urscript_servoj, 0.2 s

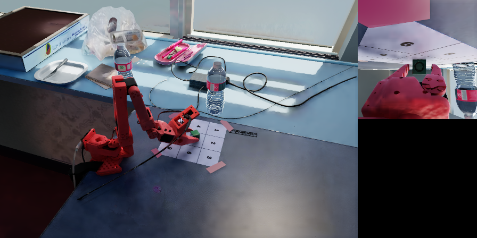R joints -38 5 74 -46 93, 179 145 15, 67 52 -53, -62 79 -1, 36. Camera 288 -372 529, -22 73 -65, 95 30 1
servoj([-0.6573, 0.0810, 1.2862, -0.8091, 1.6302])
rq_move(176)

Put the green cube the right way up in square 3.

servoj([-0.6546, -0.1551, 1.1723, -0.3068, 1.6210])
rq_move(175)
